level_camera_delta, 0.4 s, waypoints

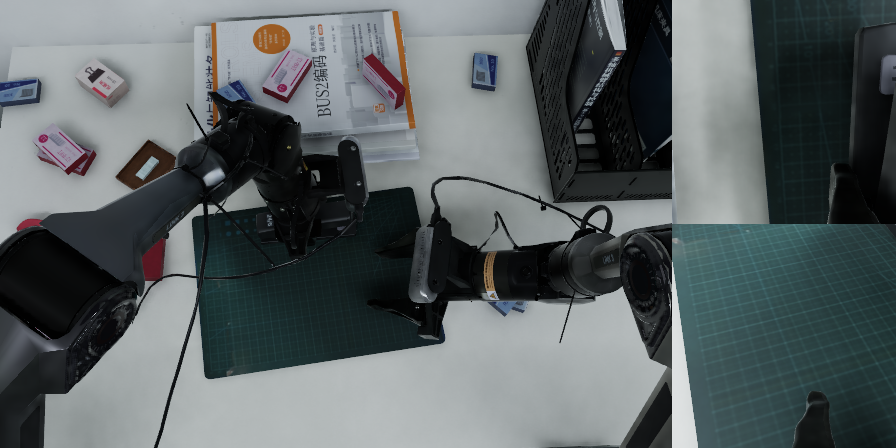R 62 815 263, -83 54 15, 17 -1 99, 60. L -35 811 331, 17 99 0, 9 -1 -100, 33. Camera 854, 0 93 38, 100 0 0

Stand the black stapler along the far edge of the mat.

R500500500500500500501 L500503514501496499489
